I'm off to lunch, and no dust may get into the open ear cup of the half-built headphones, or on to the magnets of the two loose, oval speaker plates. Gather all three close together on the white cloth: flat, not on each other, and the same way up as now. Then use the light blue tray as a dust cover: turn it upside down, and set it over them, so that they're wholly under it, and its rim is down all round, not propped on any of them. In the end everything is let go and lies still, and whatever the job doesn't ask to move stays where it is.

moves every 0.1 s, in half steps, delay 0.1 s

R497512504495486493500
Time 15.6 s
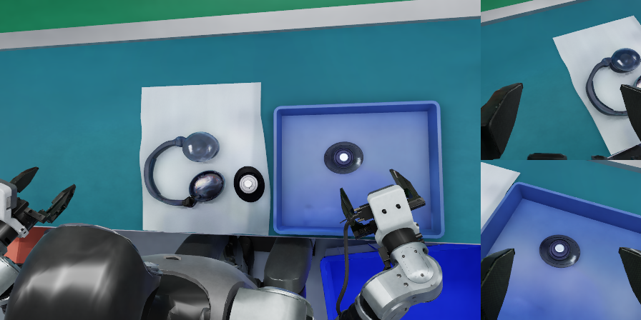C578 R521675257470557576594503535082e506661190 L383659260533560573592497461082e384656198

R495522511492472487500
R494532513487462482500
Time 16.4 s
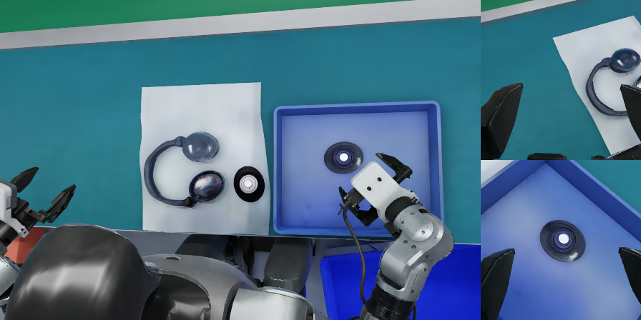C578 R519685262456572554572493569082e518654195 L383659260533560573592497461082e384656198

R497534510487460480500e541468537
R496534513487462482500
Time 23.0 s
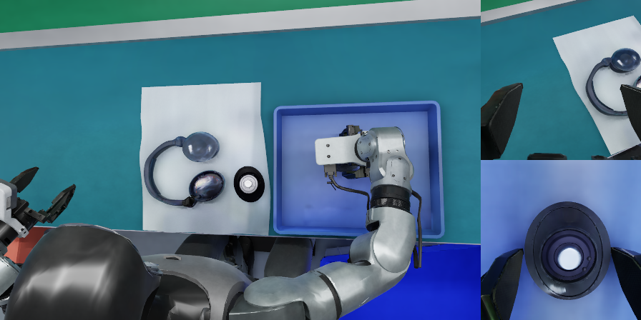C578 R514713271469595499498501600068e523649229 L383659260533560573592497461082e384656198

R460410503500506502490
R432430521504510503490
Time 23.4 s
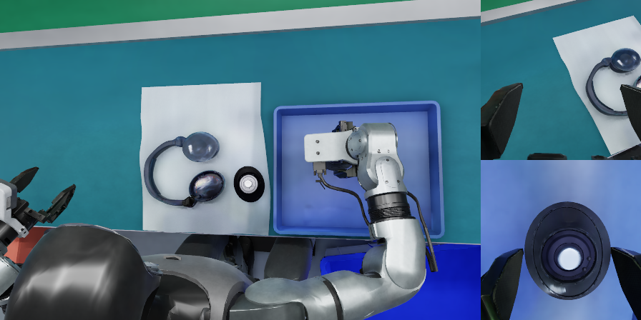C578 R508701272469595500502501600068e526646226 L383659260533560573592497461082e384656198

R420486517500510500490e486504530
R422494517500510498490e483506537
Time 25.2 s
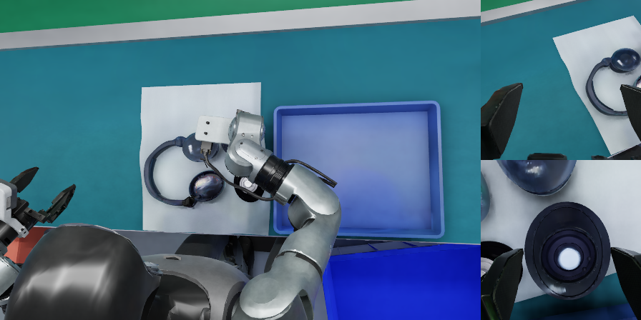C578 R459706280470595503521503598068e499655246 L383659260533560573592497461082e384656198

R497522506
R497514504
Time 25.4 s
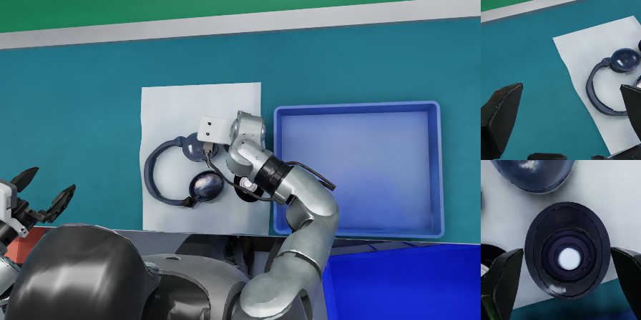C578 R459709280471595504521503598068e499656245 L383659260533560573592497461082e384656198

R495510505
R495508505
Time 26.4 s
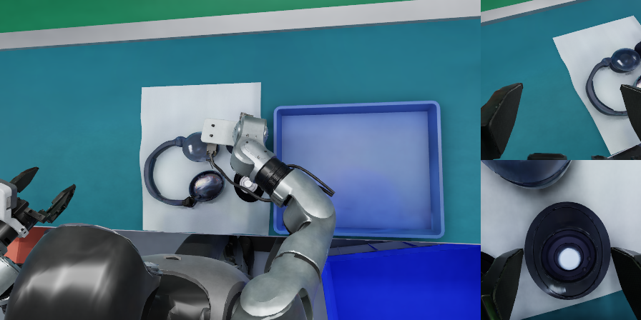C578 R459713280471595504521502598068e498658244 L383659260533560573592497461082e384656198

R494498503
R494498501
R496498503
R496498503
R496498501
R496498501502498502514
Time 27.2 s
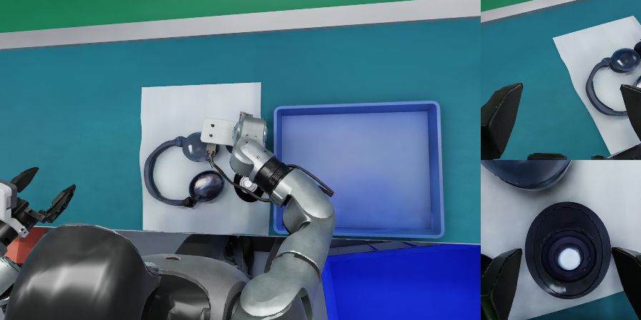C578 R459713280470595505520502598074e497658244 L383659260533560573592497461082e384656198

hold
hold
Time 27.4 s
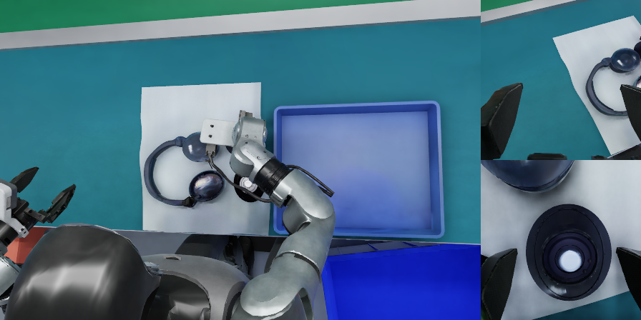C578 R459713280470595505520501598078e497658244 L383659260533560573592497461082e384656198

hold
R504464499500496500500
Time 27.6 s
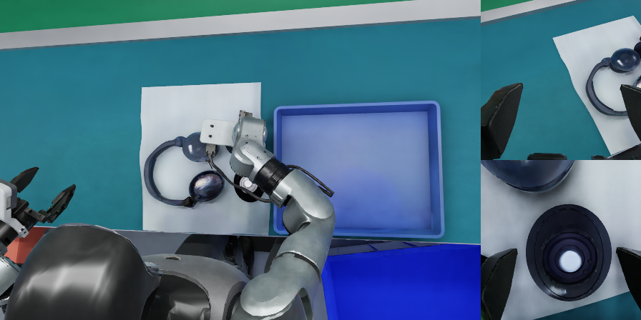C578 R459713280470595505520502598078e498658244 L383659260533560573592497461082e384656198

R509428495500490498500
R511432488502476498500
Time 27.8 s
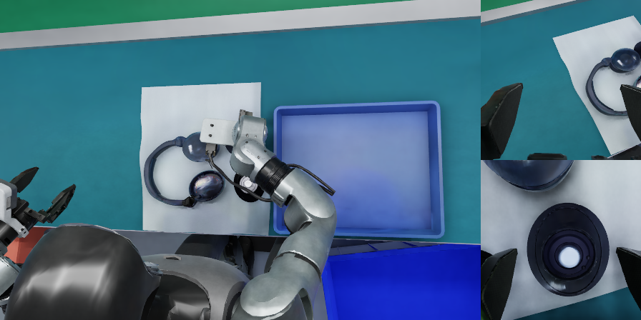C578 R459710280470595504519502598078e499657245 L383659260533560573592497461082e384656198

R512458482502464498500
R513480480501456496500
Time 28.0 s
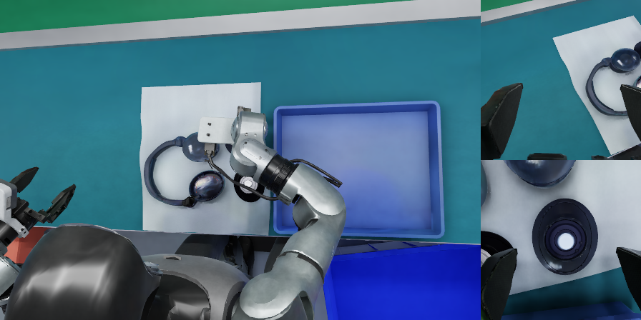C578 R461704280471596503511501599078e502654246 L383659260533560573592497461082e384656198

R513480480502454498500
R513482478500454498500
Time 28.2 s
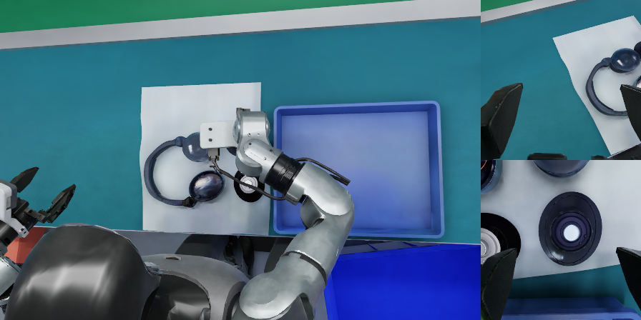C578 R462702278472596500498500600078e505652246 L383659260533560573592497461082e384656198

R515482478500454498500
R513484478500452498500
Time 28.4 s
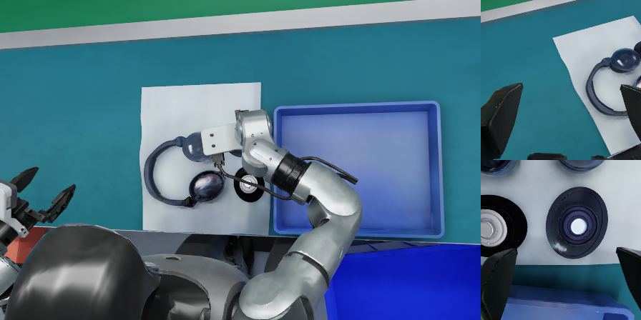C578 R464701277473596497485499599078e507650246 L383659260533560573592497461082e384656198

R513484478500452498500
R513488478500452498500
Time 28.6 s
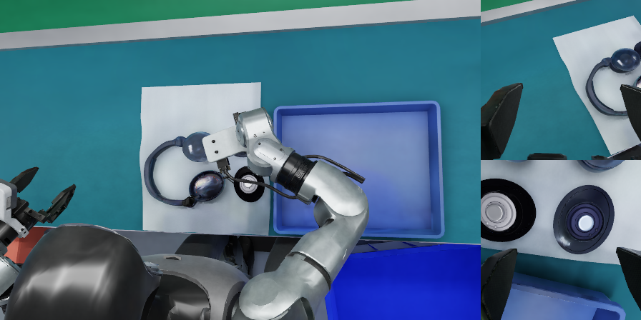C578 R466700275475597494471499596078e509648247 L383659260533560573592497461082e384656198

R515490478500454498500e519466510
R517492480499454496500e517466510
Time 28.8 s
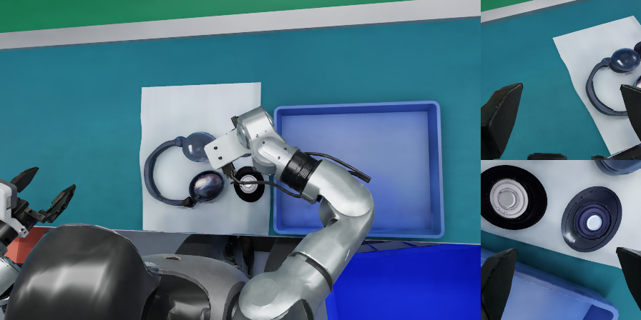C578 R467698274478597491457499590078e511646247 L383659260533560573592497461082e384656198

R515496478499456494500
R511500476503456492491
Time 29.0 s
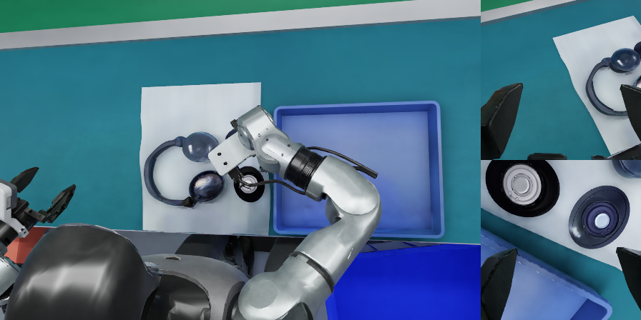C578 R469698272481598489445499584078e513643248 L383659260533560573592497461082e384656198

R516500484507458489491
R517502488510458487489
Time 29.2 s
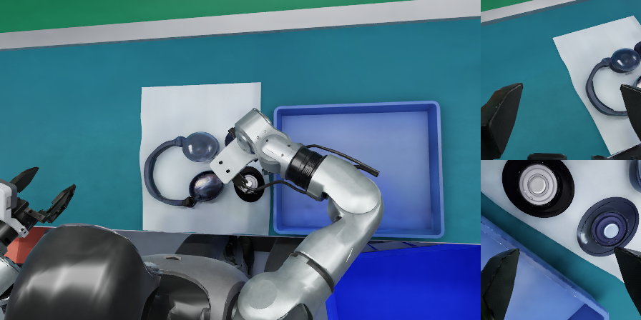C578 R469698270484598486435500576072e513642248 L383659260533560573592497461082e384656198

R517502490510460487494e502474512
R519504489510458485491e502472512
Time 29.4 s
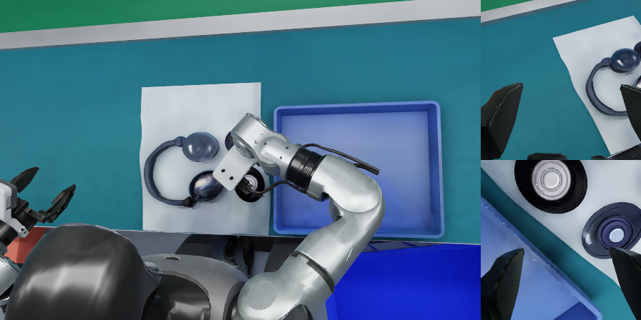C578 R471698269490599488425501566066e513640249 L383659260533560573592497461082e384656198

R518506485508458487494
R518510483508460487491
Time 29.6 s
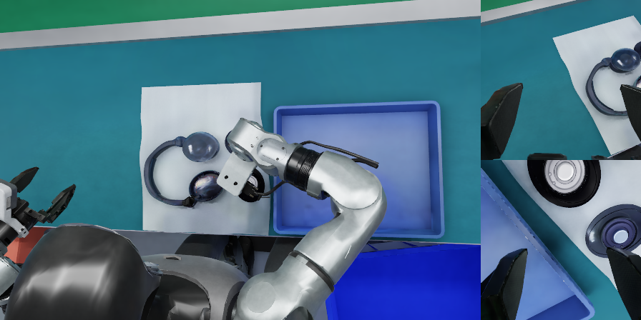C578 R472698268496599490417502556060e513638250 L383659260533560573592497461082e384656198

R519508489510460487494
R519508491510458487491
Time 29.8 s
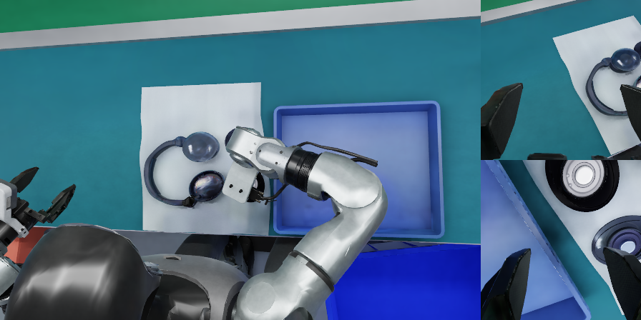C578 R473699266501600493411504545055e513637250 L383659260533560573592497461082e384656198

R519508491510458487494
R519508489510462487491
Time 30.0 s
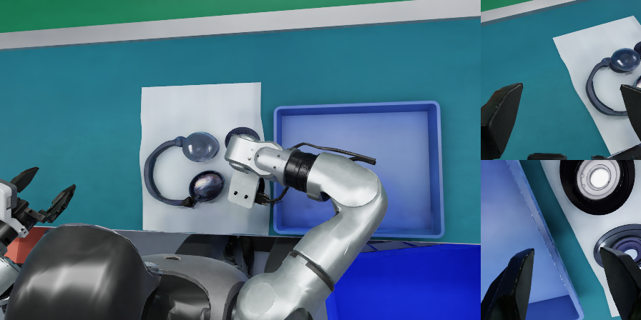C578 R475699265506600496406506533050e513637251 L383659260533560573592497461082e384656198

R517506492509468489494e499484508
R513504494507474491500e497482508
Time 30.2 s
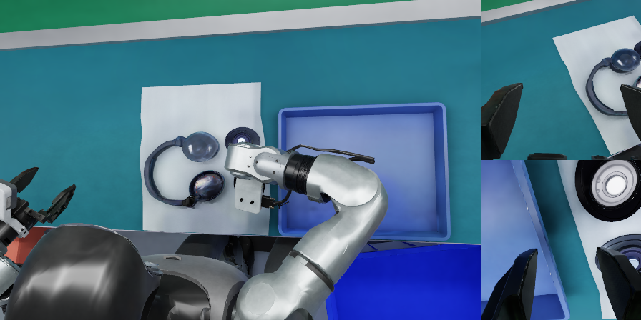C578 R476700264509600500403509522044e513636251 L383659260533560573592497461082e384656198

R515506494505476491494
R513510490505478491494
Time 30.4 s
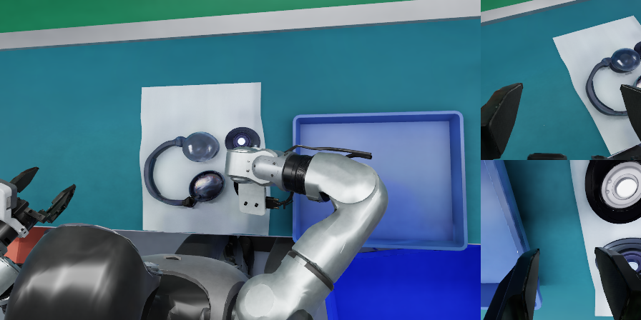C578 R477700264512599503402511514041e513634252 L383659260533560573592497461082e384656198

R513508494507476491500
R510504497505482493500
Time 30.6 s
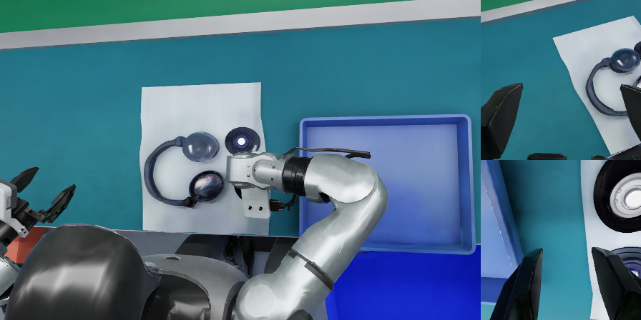C578 R478701263514599506401513507037e513634252 L383659260533560573592497461082e384656198

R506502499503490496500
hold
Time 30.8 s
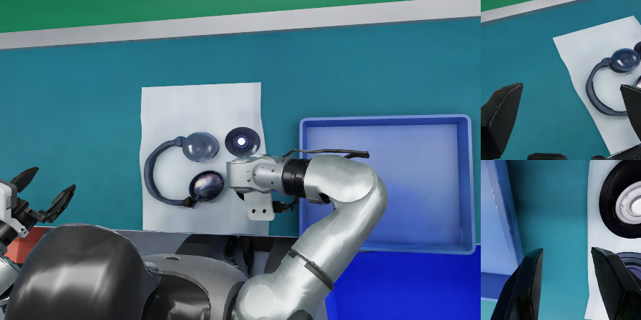C578 R478701263515599508401515502037e513634252 L383659260533560573592497461082e384656198

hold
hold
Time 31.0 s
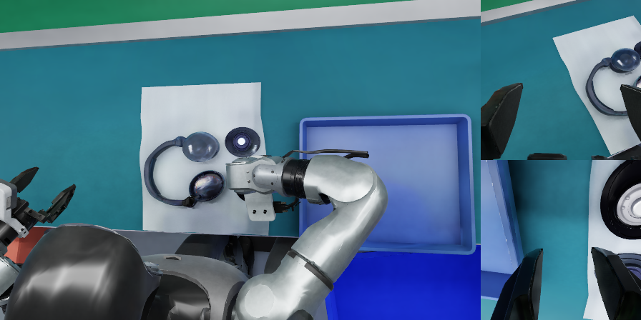C578 R479701263515598509401515501037e513634252 L383659260533560573592497461082e384656198

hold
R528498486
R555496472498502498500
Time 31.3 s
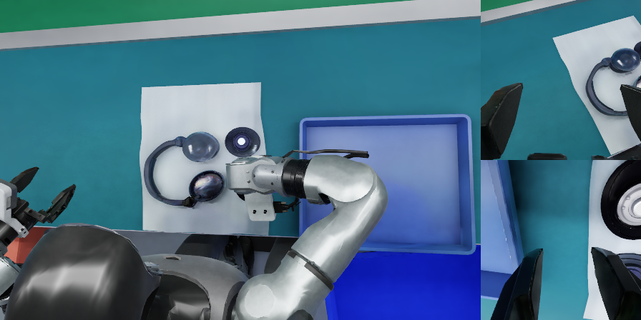C578 R479701263516598509401516501037e514634251 L383659260533560573592497461082e384656198

R564496465
R548514469
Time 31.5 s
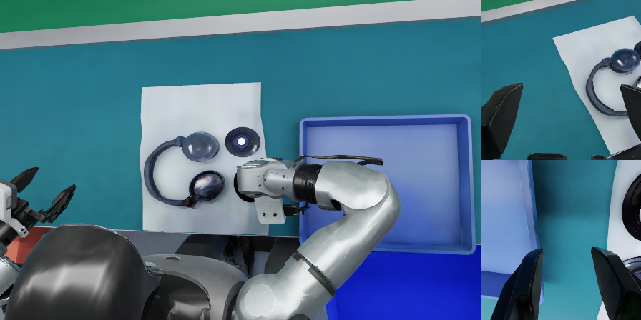C578 R485701261517598509401517503037e518632249 L383659260533560573592497461082e384656198

R539528477498500500500
R532534482
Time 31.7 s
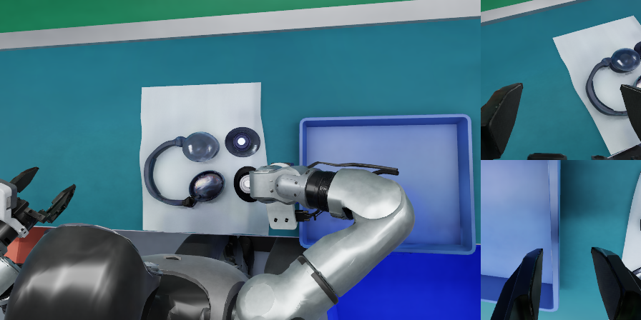C578 R489702259517598508401517502037e521631246 L383659260533560573592497461082e384656198

R527526490
R520524495
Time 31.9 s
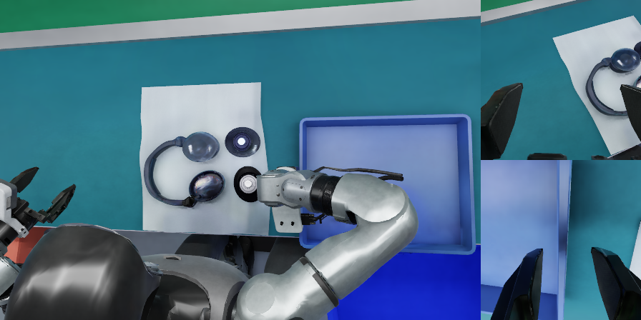C578 R492704257517598508401516502037e522632245 L383659260533560573592497461082e384656198

R512524496
R510526497
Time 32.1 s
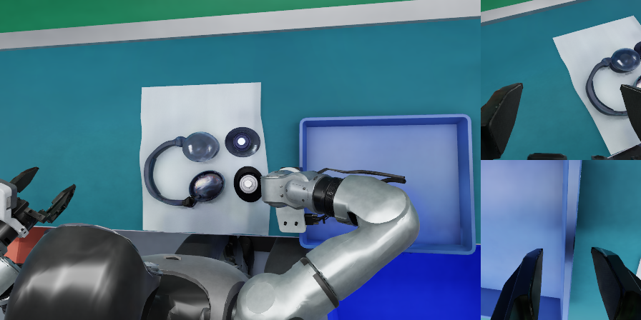C578 R493706257516598509401516502037e522632244 L383659260533560573592497461082e384656198

R508522497
R508518497
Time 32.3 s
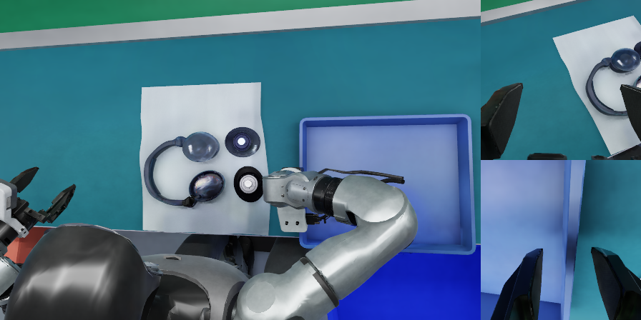C578 R493708257516598509401516502037e522633244 L383659260533560573592497461082e384656198

R506516497
R505516495
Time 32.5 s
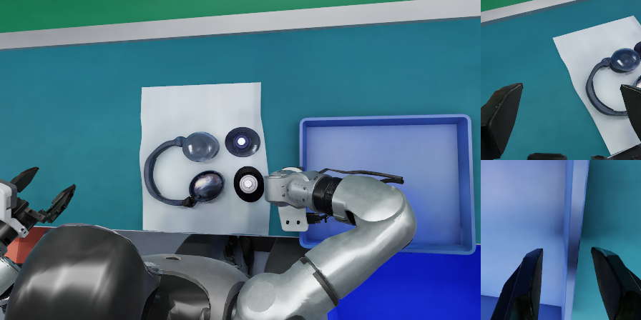C578 R493709258517598509401516502037e521634244 L383659260533560573592497461082e384656198

R505516495
R507514495
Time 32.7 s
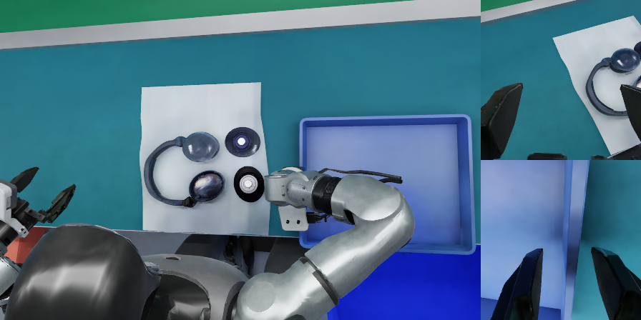C578 R493710258516598509401516502037e521635244 L383659260533560573592497461082e384656198

R505510495
R505508495
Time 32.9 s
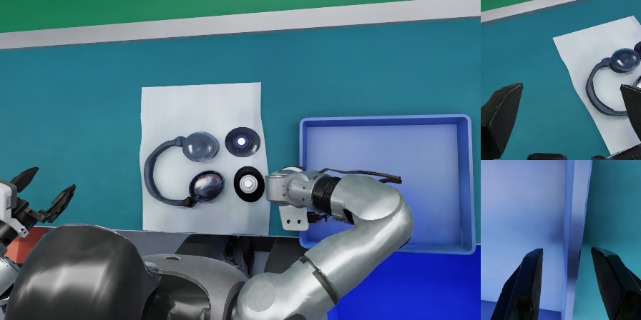C578 R494711258517598509401516502037e521635244 L383659260533560573592497461082e384656198

R503506494
R503504494
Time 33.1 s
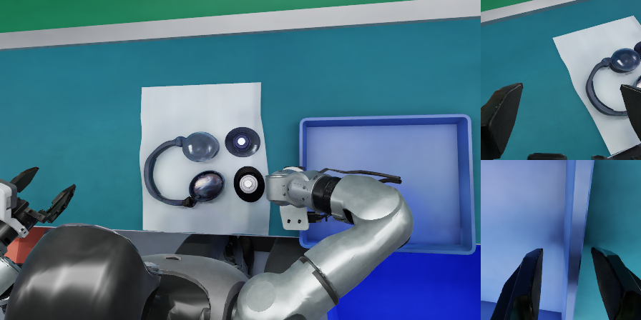C578 R494711258517598509401516502037e521635244 L383659260533560573592497461082e384656198

R505504493
R503504494
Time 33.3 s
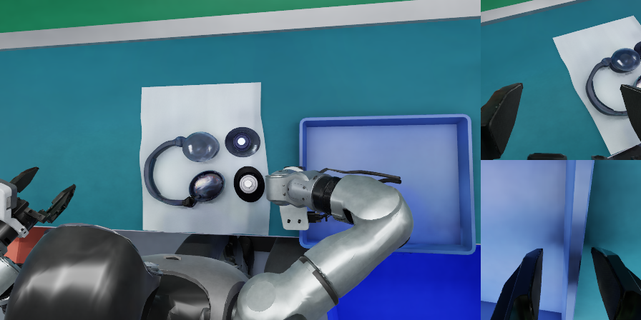C578 R494711258517598509401516502037e521635244 L383659260533560573592497461082e384656198

R503504496
R504502497
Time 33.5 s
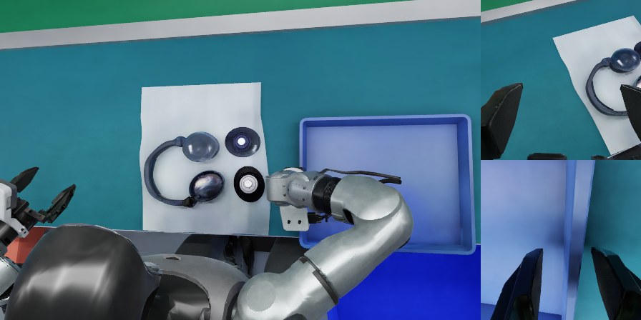C578 R494712257517598508401516502037e521635244 L383659260533560573592497461082e384656198

hold
hold
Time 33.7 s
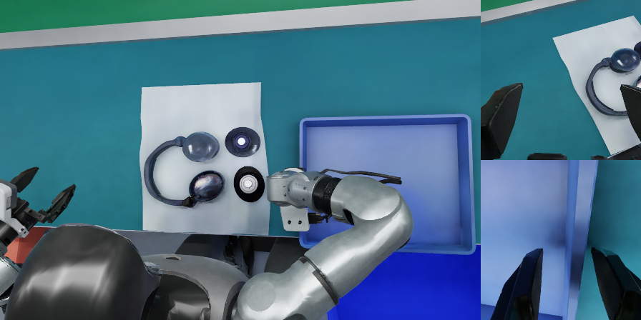C578 R494712257517598508401517503037e521635244 L383659260533560573592497461082e384656198

hold
R500500500500500500464
R500500500500500500464
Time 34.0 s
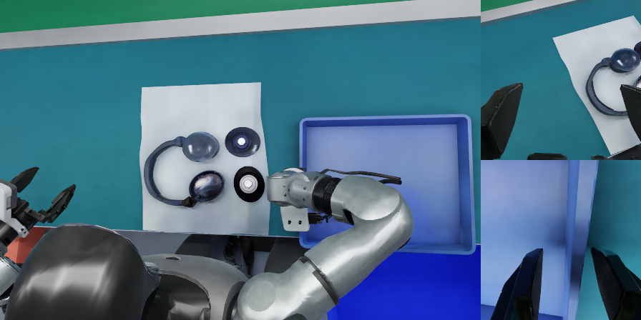C578 R494712257517598508401517503030e521635244 L383659260533560573592497461082e384656198

R500500500500500500478
hold
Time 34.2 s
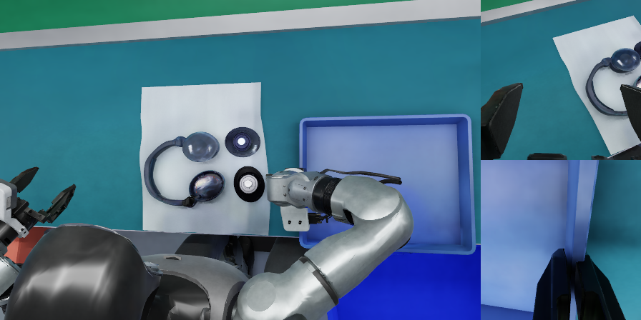C578 R494712257517598508401517502003e521635244 L383659260533560573592497461082e384656198

hold
hold
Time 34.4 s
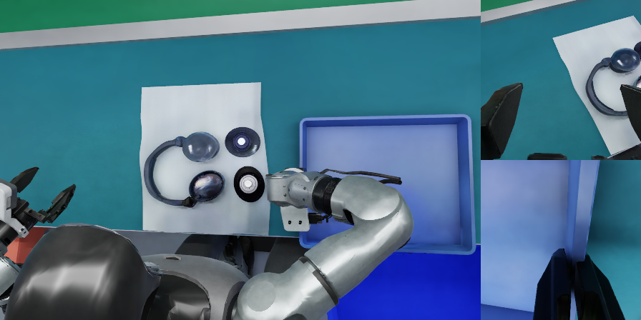C578 R494712257517598508401517502003e521635244 L383659260533560573592497461082e384656198

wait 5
R489454506500500514498
R480410513500500528498
R460378515499498538498
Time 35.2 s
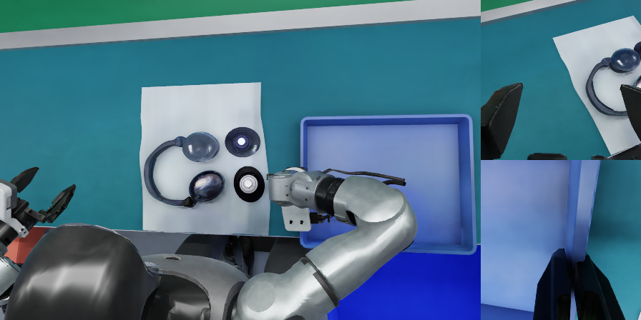C578 R494708258513599509401513503003e523632243 L383659260533560573592497461082e384656198

R449374513499494540498
R439376510498494543498
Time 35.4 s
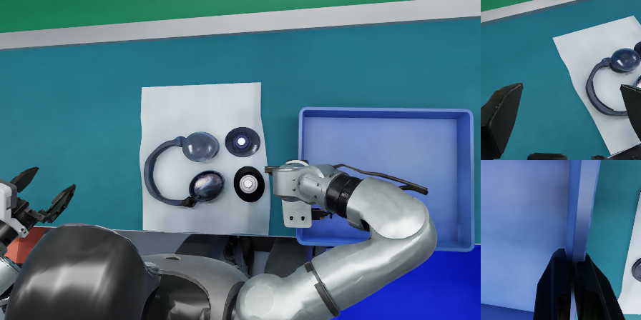C578 R492697261503599510400502503003e526624240 L383659260533560573592497461082e384656198

R443376512497496541498
R435378513498496543498
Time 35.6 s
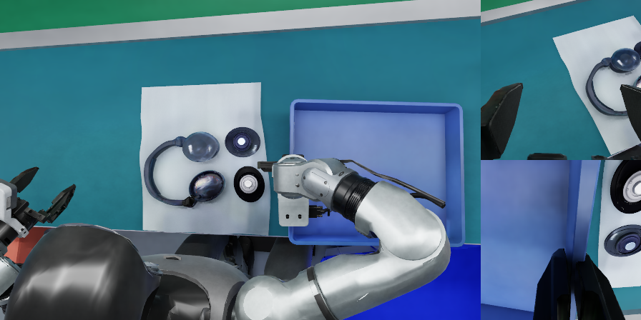C578 R488686262491599510400491502003e527617238 L383659260533560573592497461082e384656198

R433378515498496543498
R430378519498498545498
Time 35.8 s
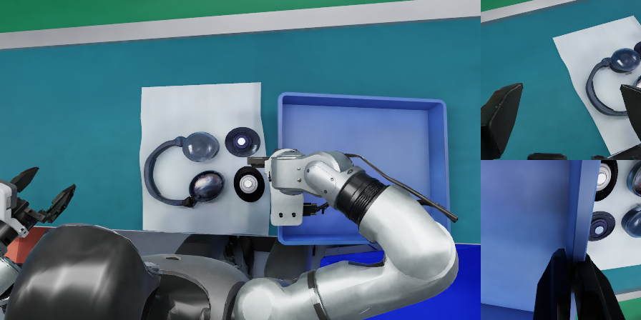C578 R483676263479597509402479501003e527613236 L383659260533560573592497461082e384656198

R428378522500498544498e496488501
R424380522500498546498e495496509
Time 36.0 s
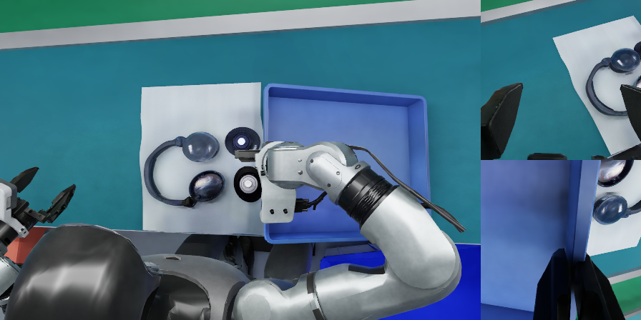C578 R477666265467594508406467501003e527611235 L383659260533560573592497461082e384656198

R421378525500498548498
R417380525503498550498
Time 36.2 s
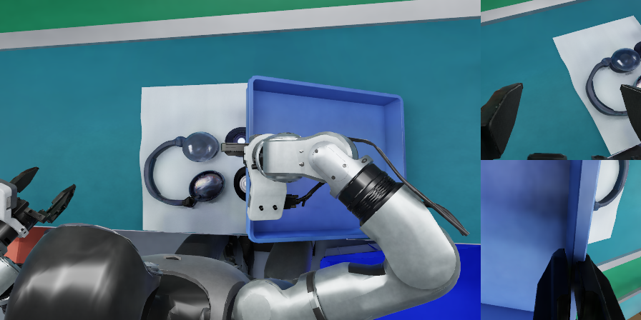C578 R471657266455589507411455500003e527611236 L383659260533560573592497461082e384656198

R416386523501500550498
R416396521501500550498
